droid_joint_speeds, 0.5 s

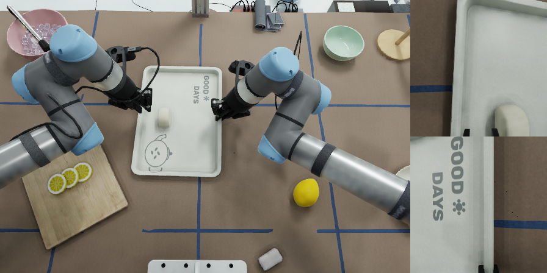R joints 39 -46 63 -44 124 74, 542 -70 23, -1 39 -92, -3 -92 -39, 12. L joints -44 -127 -77 -121 -126 -67, 552 165 66, 1 -27 -96, 1 -96 27, 27. Camera 194 -16 794, 34 -1 -94, 0 -100 1

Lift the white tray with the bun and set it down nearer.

[0.00, 0.00, 0.00, 0.00, 0.00, 0.00, 1.00, -0.02, 0.07, 0.03, -0.22, -0.06, -0.05, 0.70]
